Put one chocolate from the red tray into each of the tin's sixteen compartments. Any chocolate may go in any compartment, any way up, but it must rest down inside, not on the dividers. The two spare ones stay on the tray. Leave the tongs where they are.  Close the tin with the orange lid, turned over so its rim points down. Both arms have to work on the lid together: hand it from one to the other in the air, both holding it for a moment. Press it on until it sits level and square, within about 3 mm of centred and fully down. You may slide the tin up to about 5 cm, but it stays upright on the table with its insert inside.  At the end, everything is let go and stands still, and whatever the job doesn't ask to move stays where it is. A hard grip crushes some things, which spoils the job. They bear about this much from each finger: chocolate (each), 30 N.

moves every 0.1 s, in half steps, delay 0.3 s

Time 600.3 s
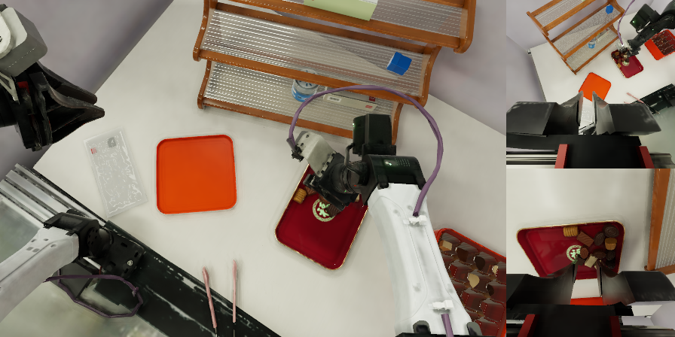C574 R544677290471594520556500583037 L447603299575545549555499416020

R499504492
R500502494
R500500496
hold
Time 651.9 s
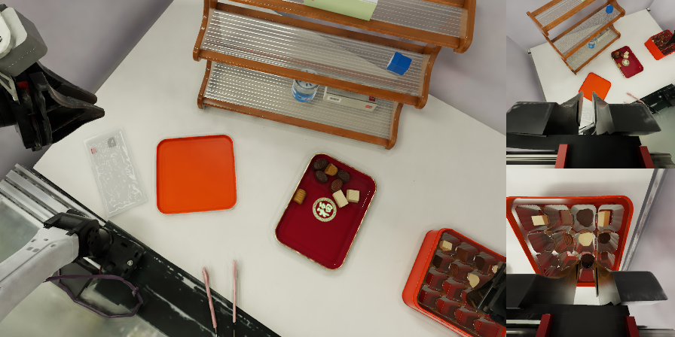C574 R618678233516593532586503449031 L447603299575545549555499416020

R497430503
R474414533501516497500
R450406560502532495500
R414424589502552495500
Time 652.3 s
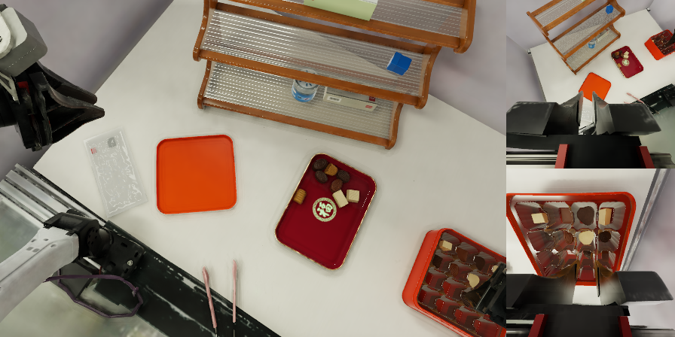C574 R617678233514594531586504449031 L447603299575545549555499416020

R395442605503568497500
R395460607503582497500
R401468605503590497500
R409474604502596495500
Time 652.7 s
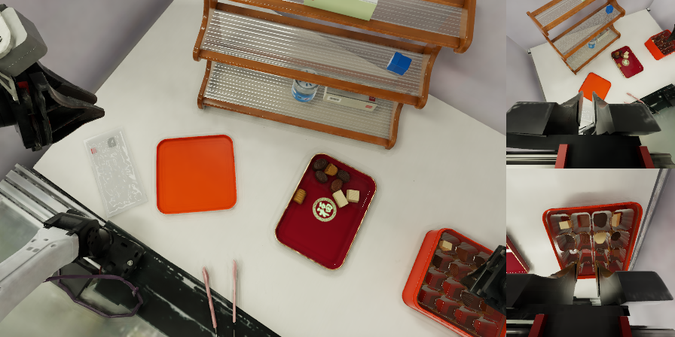C574 R609670242518594529581503441031 L447603299575545549555499416020

R409486604502598495500
R407496598500598496500
R406496594498598494500
R406496594500598494500
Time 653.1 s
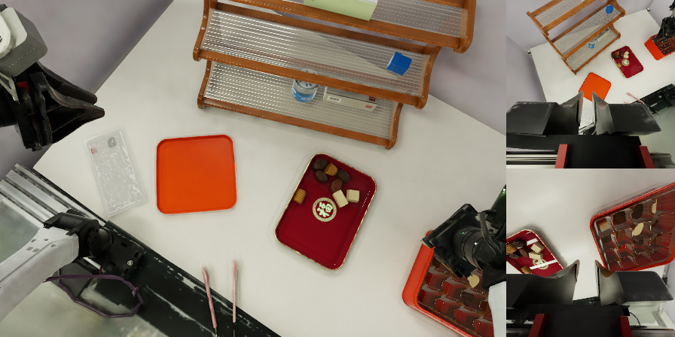C574 R590667260526594522559503419031 L447603299575545549555499416020

R407500592497598493500
R424522564497584493500
R440540540495570491500
R473546502493550492500
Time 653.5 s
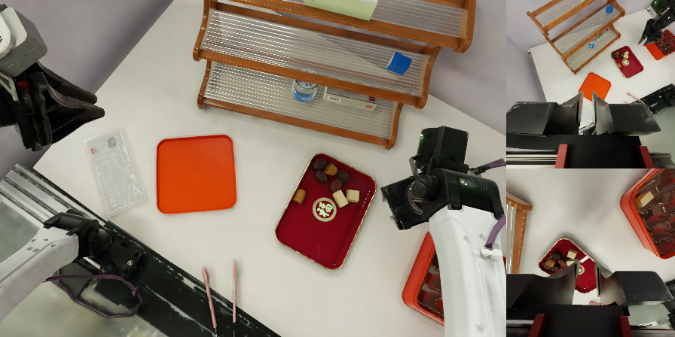C574 R573670280532594511524503403031 L447603299575545549555499416020

R497536493494534490500
R512512491498520490500
R514498492498512490500
R513496489496508491500
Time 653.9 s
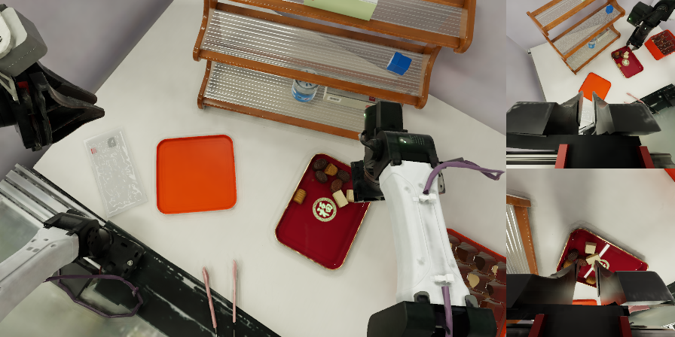C574 R561678289533594500496501400031 L447603299575545549555499416020

R513496489496506491500
R513496489496504491500
R513496489496504491500
R511496489497502493500
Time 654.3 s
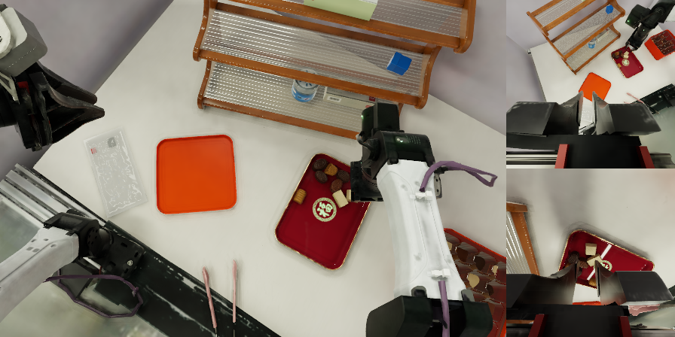C574 R561679289533594499491502400031 L447603299575545549555499416020

R507498491496502495500
R503498490
R502496493
R499496496
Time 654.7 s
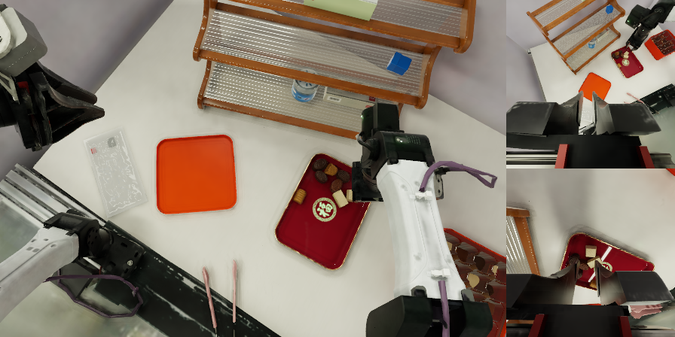C574 R562679289536593498489502401031 L447603299575545549555499416020

R499496498
R498496501
R499496503
R499496503
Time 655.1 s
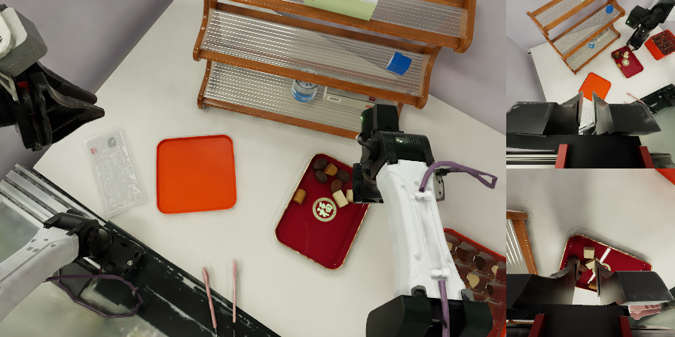C574 R563679288537593497489501401031 L447603299575545549555499416020

R500496504
R498496505
R500496504
R500496504
R498496505
R498506511506500500509
R499516520510500498509
R499526515508500499507
R498536507
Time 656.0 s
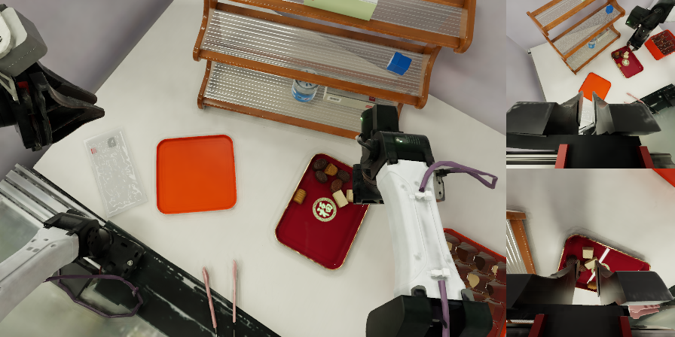C574 R563679287537593496489500401032 L447603299575545549555499416020

R499538496
R498538494498500501500
R499532496
R497528499
